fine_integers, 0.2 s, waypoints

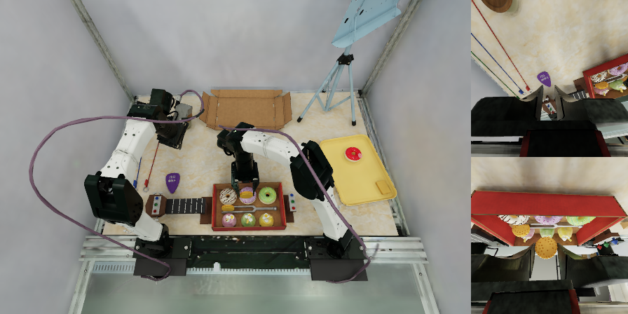R 184 3 96, -27 -5 -96, 5 -100 3, 47. L 330 255 189, 34 -15 -93, -42 -91 0, 24. Camera -162 0 960, 50 4 -87, 1 -100 -4
18384,265,9624,30713,691,-4289,4706,32955,25527,18858,29411,-6407,5629,2421

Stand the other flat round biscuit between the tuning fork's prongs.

16255,611,8640,31056,248,-4671,3588,32959,25551,18856,29409,-6416,5626,2386
